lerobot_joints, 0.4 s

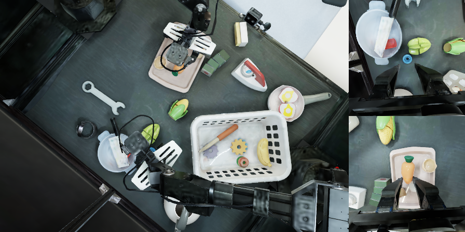R joints 18 15 18 -26 59 113, -49 -82 46, 36 10 -93, 18 -98 -3, 25. L joints 34 25 1 -12 49 48, 253 34 54, 1 -32 -95, -99 13 -5, 42. Camera 159 42 757, -7 -5 -100, -62 78 0
{"right_j1.pos": 17.6, "right_j2.pos": 15.3, "right_j3.pos": 18.2, "right_j4.pos": -25.9, "right_j5.pos": 59.4, "right_j6.pos": 112.8, "right_grip.pos": 43, "left_j1.pos": 34.0, "left_j2.pos": 25.0, "left_j3.pos": 0.9, "left_j4.pos": -12.4, "left_j5.pos": 48.7, "left_j6.pos": 47.9, "left_grip.pos": 71}

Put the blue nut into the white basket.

{"right_j1.pos": 11.1, "right_j2.pos": 14.9, "right_j3.pos": 18.2, "right_j4.pos": -13.5, "right_j5.pos": 56.1, "right_j6.pos": 100.5, "right_grip.pos": 0, "left_j1.pos": 33.4, "left_j2.pos": 28.9, "left_j3.pos": 0.2, "left_j4.pos": -12.8, "left_j5.pos": 45.8, "left_j6.pos": 48.1, "left_grip.pos": 72}
